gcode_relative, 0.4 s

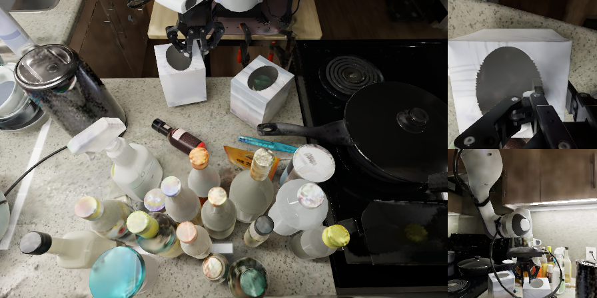R 448 -127 137, 2 -9 -100, -26 96 -9, 27. Camera 936 -54 592, -45 0 -90, 0 100 0

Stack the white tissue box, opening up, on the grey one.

G91 G1 X0.4 Y0.0 Z-0.7 A0.0 B0.0 C0.0 S27.0
